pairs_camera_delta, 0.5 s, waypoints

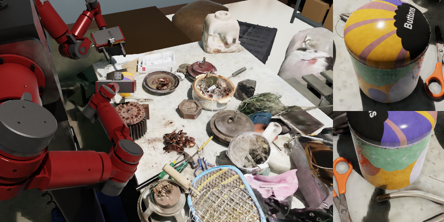R -201 -121 1168, 0 -20 98, 100 1 0, 78. L -248 -271 1299, 42 88 -23, -88 33 -35, 75. Camera 849, 0 -73 -68

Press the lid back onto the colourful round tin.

R: position x=+0 y=+0 z=+0 rotation rx=+0.0 ry=+0.0 rz=+0.1 grip=+1 | L: position x=-8 y=-12 z=+12 rotation rx=-2.5 ry=+1.0 rz=-1.1 grip=+3
